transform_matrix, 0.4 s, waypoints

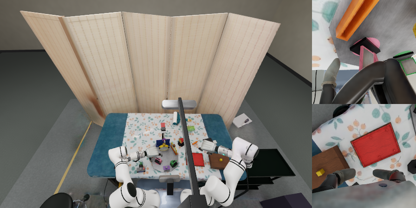R 327 -328 184, -1 -1 -100, 52 86 -1, 32, tips 1 94 117, -11 125 144, -15 84 77, -31 79 71, -50 84 67. L 332 77 53, -46 -39 -80, 38 -90 21, 87, tips 33 76 140, 45 149 142, 39 79 81, 55 75 68, 71 79 61. Camera -112 74 1216, 70 -1 -72, -2 -100 -1
right matrix: -0.856 0.517 -0.013 0.327 0.517 0.856 -0.005 -0.328 0.008 -0.011 -1.000 0.184; gripper: 0.032; thumb: 0.001 0.094 0.117; index: -0.011 0.125 0.144; middle: -0.015 0.084 0.077; ring: -0.031 0.079 0.071; little: -0.050 0.084 0.067
left matrix: 0.803 0.384 -0.455 0.332 0.211 -0.898 -0.385 0.077 -0.557 0.214 -0.803 0.053; gripper: 0.087; thumb: 0.033 0.076 0.140; index: 0.045 0.149 0.142; middle: 0.039 0.079 0.081; ring: 0.055 0.075 0.068; little: 0.071 0.079 0.061

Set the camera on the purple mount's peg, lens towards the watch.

right gripper: 0.037; index: -0.011 0.124 0.144
left matrix: 0.835 0.301 -0.460 0.315 0.158 -0.933 -0.323 0.114 -0.526 0.197 -0.827 0.091; gripper: 0.094; index: 0.045 0.150 0.142
